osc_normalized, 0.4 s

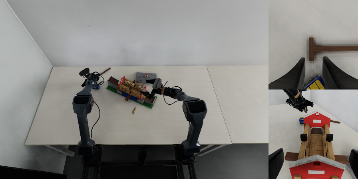R 412 -58 170, 43 87 -25, 90 -44 0, 99. L 544 381 66, 46 40 -79, 66 -75 1, 25. Camera -170 17 1070, 53 0 -85, -1 -100 -1

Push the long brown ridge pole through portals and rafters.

[0.000, 0.000, 0.000, 0.000, 0.000, 0.000, -1.00, 0.003, 0.004, 0.002, 0.000, 0.000, 0.000, 0.47]
